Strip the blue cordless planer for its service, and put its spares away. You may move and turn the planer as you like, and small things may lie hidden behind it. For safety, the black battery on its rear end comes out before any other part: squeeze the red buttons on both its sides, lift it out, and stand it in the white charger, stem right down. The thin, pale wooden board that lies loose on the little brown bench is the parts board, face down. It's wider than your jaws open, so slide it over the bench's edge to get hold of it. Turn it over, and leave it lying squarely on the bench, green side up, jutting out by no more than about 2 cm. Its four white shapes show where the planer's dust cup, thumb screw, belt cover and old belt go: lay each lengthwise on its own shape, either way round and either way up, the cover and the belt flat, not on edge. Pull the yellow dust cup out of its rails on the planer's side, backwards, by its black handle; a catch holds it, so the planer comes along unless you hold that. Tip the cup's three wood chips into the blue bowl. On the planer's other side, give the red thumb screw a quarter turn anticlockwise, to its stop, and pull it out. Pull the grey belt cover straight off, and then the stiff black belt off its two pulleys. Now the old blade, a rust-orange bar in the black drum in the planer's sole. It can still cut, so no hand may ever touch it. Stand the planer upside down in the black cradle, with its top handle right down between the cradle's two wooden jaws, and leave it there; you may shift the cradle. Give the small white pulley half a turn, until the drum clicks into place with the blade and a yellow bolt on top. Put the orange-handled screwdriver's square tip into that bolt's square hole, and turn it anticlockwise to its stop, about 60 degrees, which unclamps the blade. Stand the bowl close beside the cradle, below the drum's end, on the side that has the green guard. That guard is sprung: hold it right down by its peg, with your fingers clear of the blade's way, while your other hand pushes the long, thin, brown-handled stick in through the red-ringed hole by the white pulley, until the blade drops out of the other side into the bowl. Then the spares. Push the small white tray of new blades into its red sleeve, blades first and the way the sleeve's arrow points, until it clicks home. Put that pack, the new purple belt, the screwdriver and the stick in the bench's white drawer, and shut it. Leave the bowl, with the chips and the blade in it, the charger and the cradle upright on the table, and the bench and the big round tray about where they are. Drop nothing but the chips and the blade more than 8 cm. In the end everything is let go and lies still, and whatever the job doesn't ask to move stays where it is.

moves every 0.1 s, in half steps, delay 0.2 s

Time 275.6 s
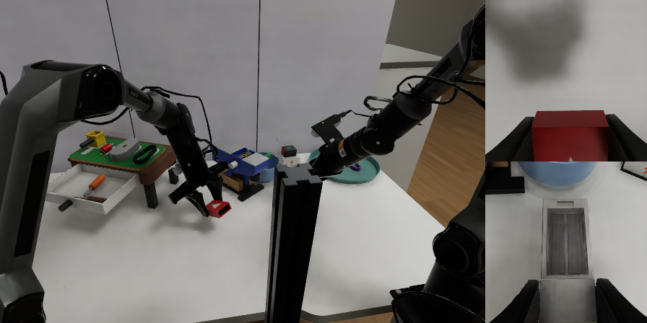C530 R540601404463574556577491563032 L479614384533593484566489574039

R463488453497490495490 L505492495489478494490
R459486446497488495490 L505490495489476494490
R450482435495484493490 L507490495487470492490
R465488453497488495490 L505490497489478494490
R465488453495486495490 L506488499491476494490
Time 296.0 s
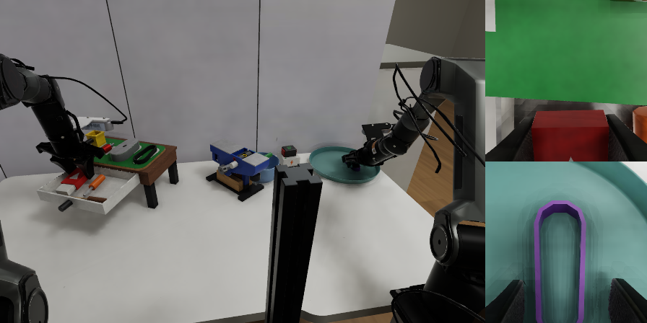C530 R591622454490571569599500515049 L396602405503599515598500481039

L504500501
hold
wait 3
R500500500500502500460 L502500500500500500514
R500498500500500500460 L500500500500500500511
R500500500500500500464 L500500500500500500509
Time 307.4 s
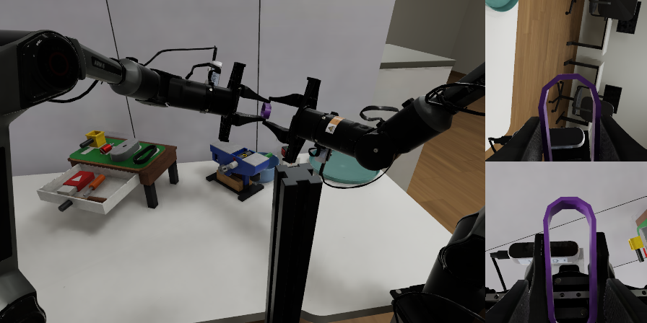C530 R512553393431499572475594477045 L510557401593528526522405521032

R498504498
R496504497
R518506477
R542506457501500496500
R544506455
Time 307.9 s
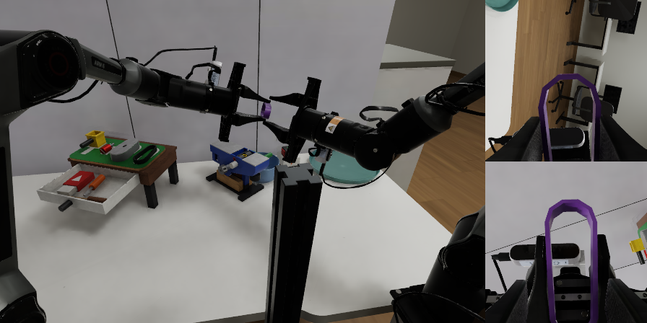C530 R512553393432499573474594477046 L510557401593528526522405521032

R538510468503500482500
R529512483505500470500
R526516490507502459500
R525522494510502453500
R525520498510500453500 L472512499500498512490
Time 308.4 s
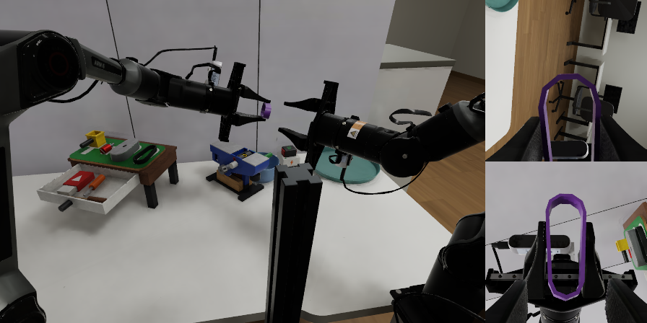C530 R519554386432504573484596479046 L510557401593528526523405521032

R524514504509500459500 L443522498500496524490
R519506505508500467500 L432526496499494528490
R515504505508498467500 L415530497500492533490
R517504505508498465500 L410534494500492535490
R517502507508500467500 L418532494498492532490
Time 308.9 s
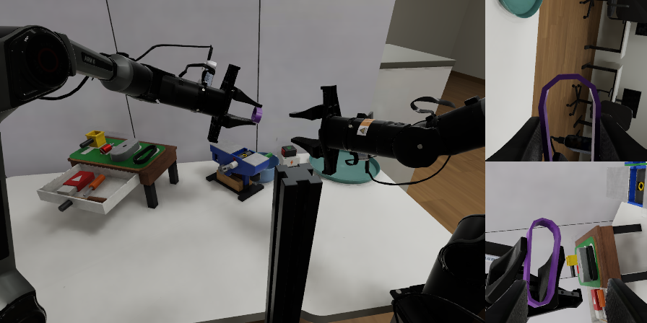C530 R524559384434519573510598483046 L505559400590535526531407520032

R519504507508498467500 L416532495500492535490
R521504508506498467500 L412532495500490536490
R519502507505498470500 L418530494500490535490
R521502508508496467500 L414532495500490535490
R523504508508496467500 L411534497500490536490
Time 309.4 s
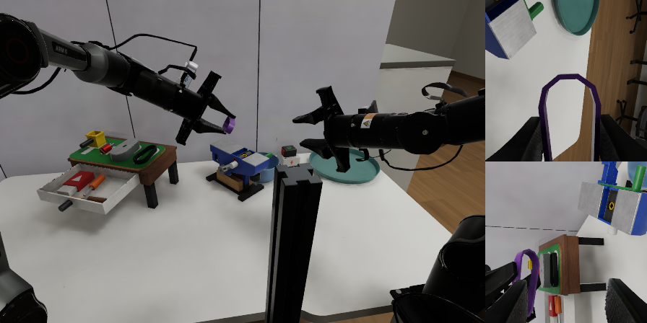C530 R527562385439532572536593488046 L488565399577556530552417521032

R521502508507496469500 L417530498498490532490
R523502508505494468500 L413530497498490534490
R525502508505494468500 L410532494500490536490
R525502508505494470500 L414530495500490533490
R527504509508492467500 L412530495500490535490
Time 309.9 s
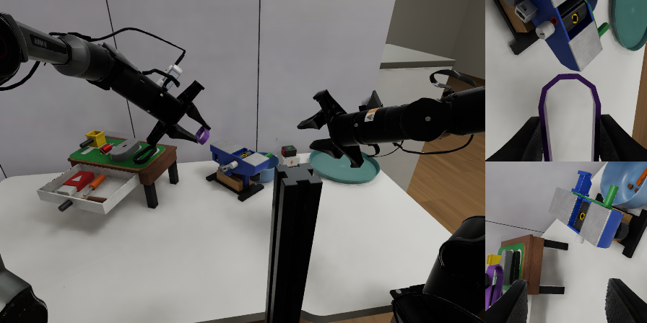C530 R531564385444542571554584493046 L475570398564570532567429523032

R529504511508490465500 L407530496500490535490
R527502511507490469500 L414528495500490533490
R529502511507488469500 L412528495500490535490
R531504511505488468500 L407530496502490537490
R527502511505488472500 L415526497502490533490
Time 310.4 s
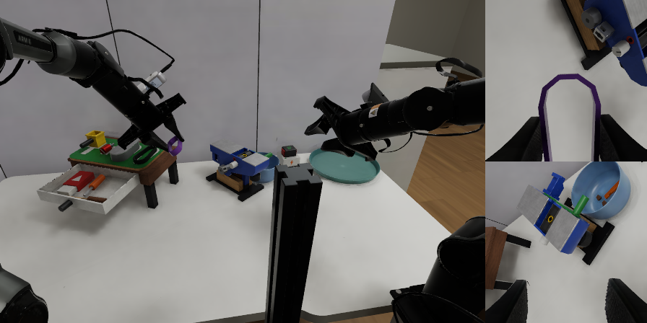C530 R536566386451553569573568500046 L457576397543584534581448525032

R527504511505488470500 L411526497502488535490
R531506511505486468500 L409528496502488537490
R529506511503488470500 L415524497502490533490
R531508511503486470500 L411526499502490533490
R530510513501486470500 L409528498504490535490
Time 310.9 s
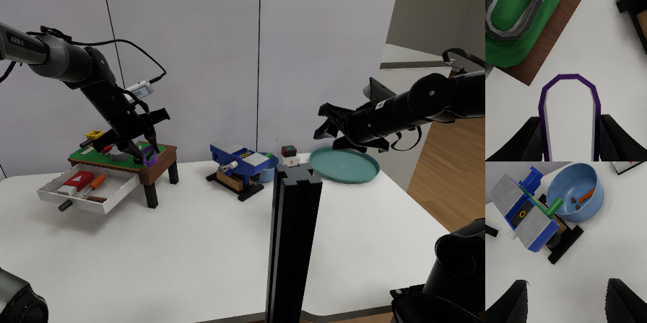C530 R542568388456560567585551510046 L442582396521591536590468528032

R530510513503486470500 L413528499502490533490
R530510513501486472500 L409530498502492535490
R531508511502486474500 L411532499500492533490
R529508511502486474500 L417534500499492530490
R523506510501490480500 L433532499498494524490
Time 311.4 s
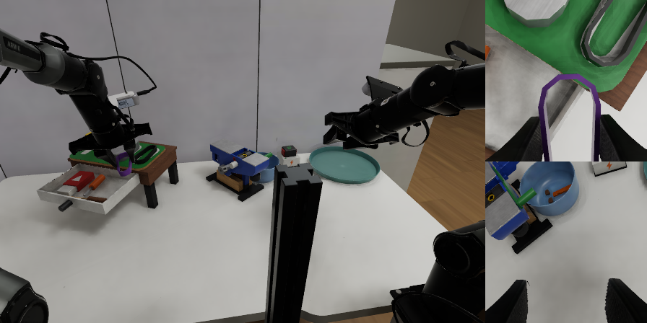C530 R548570389462567564592533520046 L426587396499593537594488532032

R526506513500488478500 L458520499500496514490
R532508514500486476500 L478512498501496506490
R534508514502484474500 L488508498
R523506510501490482500 L490508498
R517504509500492486500 L490508498
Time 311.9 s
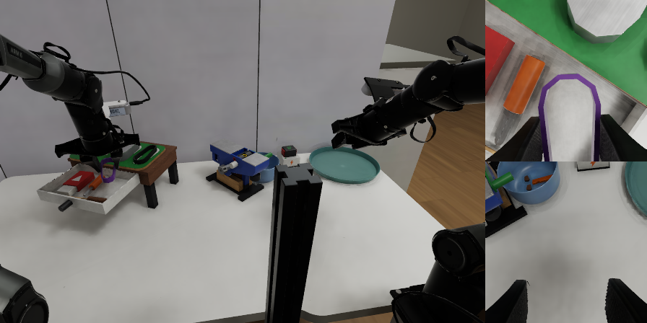C530 R553572391468572561594517530046 L418590396487592537594500533032

R517502509500494488500 L490508498
R521504510500492486500 L492506499
R521504510500492486500 L494504499
R521504510500492486500
R519504509500492486500
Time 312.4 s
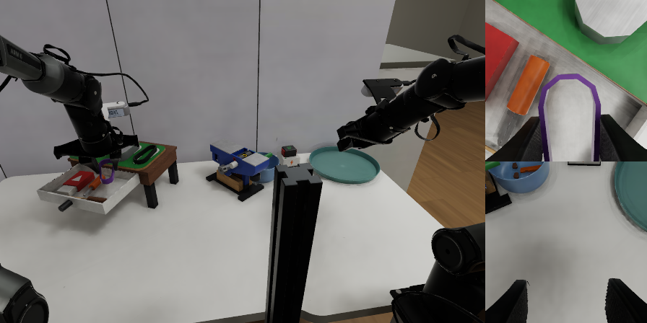C530 R557574392471574560593508536046 L417591396486592537594500535032

R515502507500496490500
R509500506
R507498505
R505498505
R503498505
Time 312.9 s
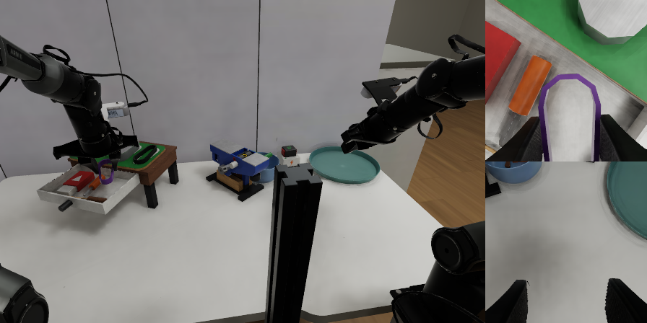C530 R559575392473576559592501540046 L416591396486592537594500535032

R503498505
R503498505
hold
hold
hold
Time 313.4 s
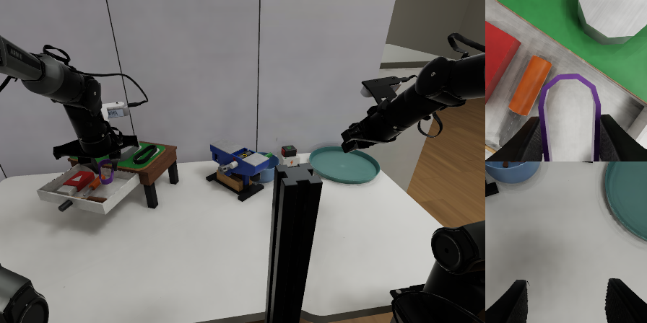C530 R559574393474576559592500540046 L416591396486592537594500535032

hold
L502518500494500497490
L502534502489500496490
L502530502489500496490
L503526505492500497490
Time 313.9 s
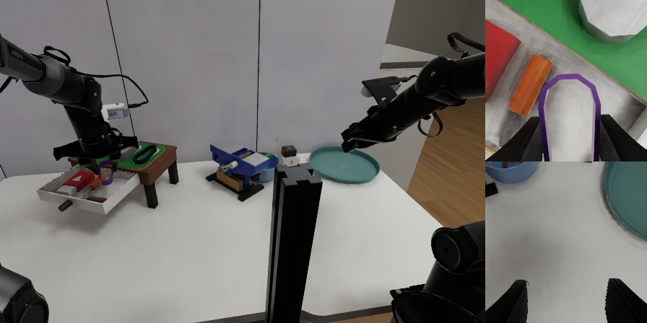C530 R559574393474576559592501540046 L416593396486593535594501535032

L503522505494500497490
L503524505
L503516507
L503510507
L503510507
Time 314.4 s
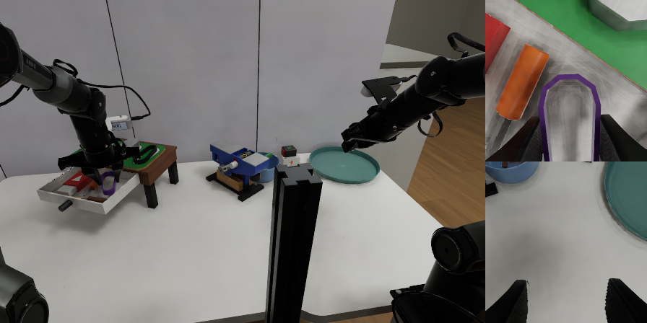C530 R559574393474576559592501540046 L416600396487595529594502535032

L503514505
L504518503
L502520500
L502514500
L502508500
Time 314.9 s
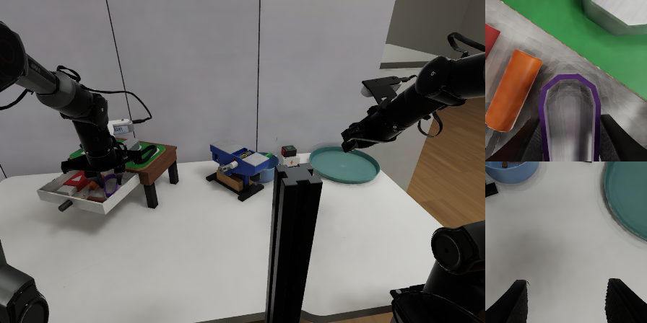C530 R559574393474576559592501540046 L417602397488595530594501535032

hold
hold
hold
L500500500498500498514
L500500500498500498511
L500500500500500500509
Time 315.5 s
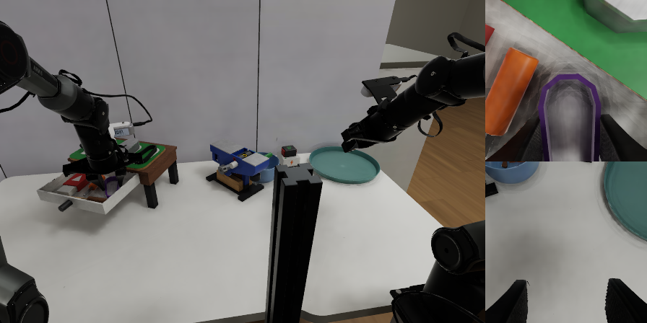C530 R559574393474576559592501540046 L417604397488595530594500535032

hold
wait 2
L502472498
L503446496
L501424494
L503412494
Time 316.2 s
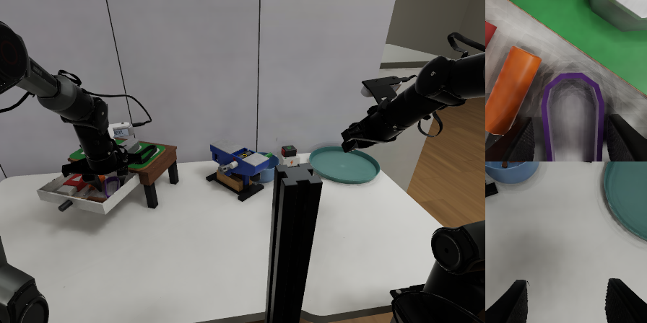C530 R559574393474576559592501540046 L416603396488595529594501535043

L489436470505516497460
L475462447507530495460
L463486431509538495471
L460498428513538498491
L462500437514536498500
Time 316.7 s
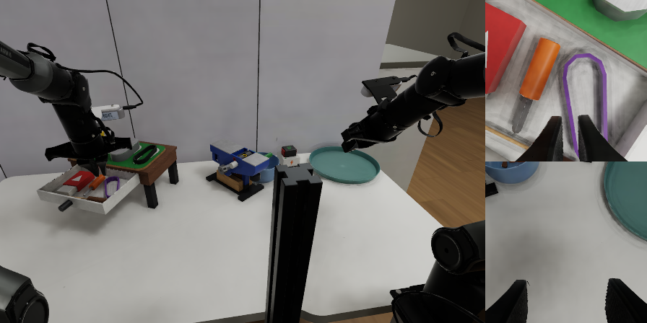C530 R559574393474576559592501540046 L415591392491595531596499529009

L465500443514536498500
L466502449514534500500
L468502450516534503500
L469506454516532503500
L471510456516530503500
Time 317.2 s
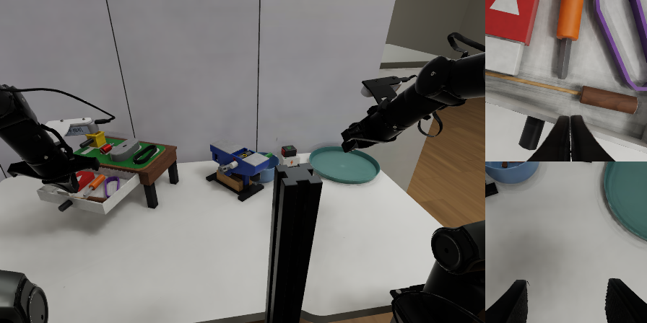C530 R559574393474576559592501540046 L406593377504592538600495503000

L482506473512520502500
L485510479511520504500
L489512484510518502500
L487514483510518504500
L492512488508512501500
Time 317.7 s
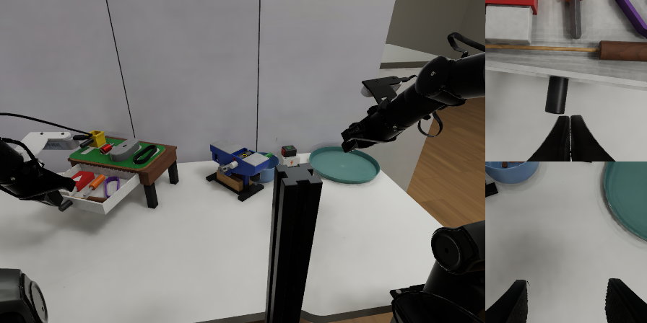C530 R559574393474576559592501540046 L401595370510589544599496485000

L497516491506510499500
L499518496504510499500
L497520495504510499500
L497520495504510499500
L497520495504510499500
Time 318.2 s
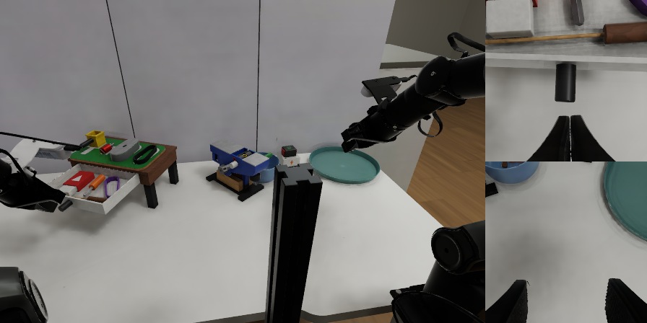C530 R559574393474576559592501540046 L399597368513586548597498476000

L499518496504510499500
L501514496502506498500
L503508496
L505506497
L507504497
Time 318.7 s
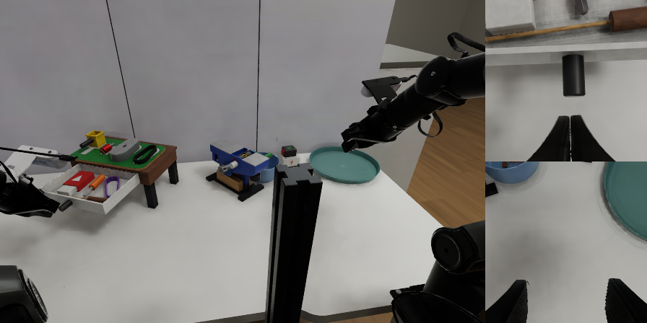C530 R559574393474576559592501540046 L397600368515585550596501470000

L507504497
L507504497
L506504499
L504502499
hold
hold
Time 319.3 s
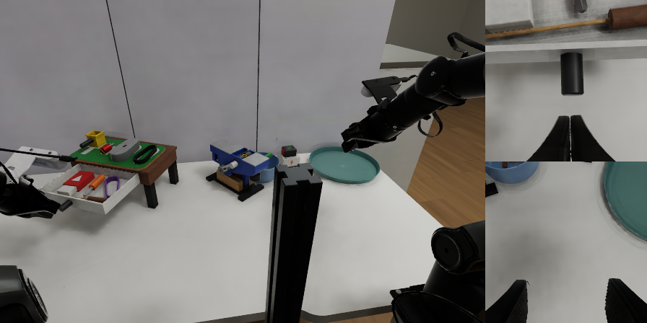C530 R559574393474576559592501540046 L397601367515585550596500471000

hold
L505512509
L507524517
L513522541
L517512564
L519500580
L517492590
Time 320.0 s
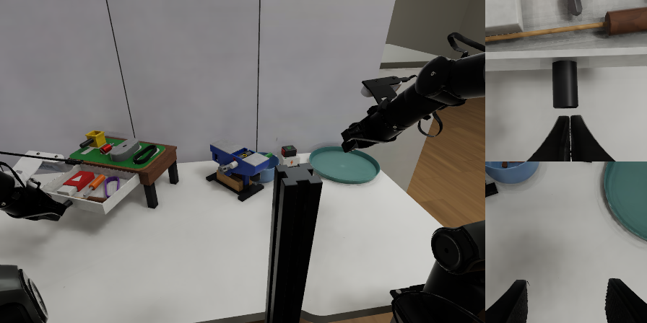C530 R559574393474576559592501540046 L399604370518585549595498470000

L518492593
L517492590503498505500
L509492565503498507500
L506490558503500507500
L507492554503500505500
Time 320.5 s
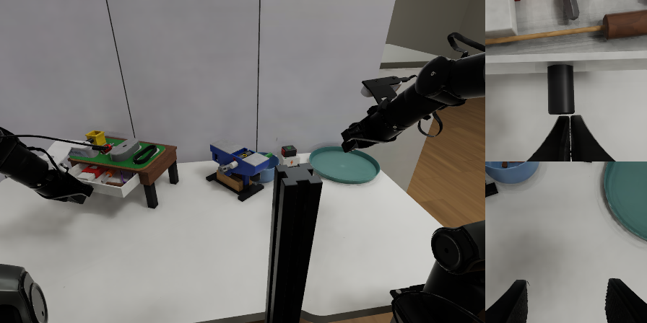C530 R559574393474576559592501540046 L405605386518585549596497471000

L507490556503500505500
L506490546503500505500
L505490541503500505500
L504490537503500505500
L504490535503500505500
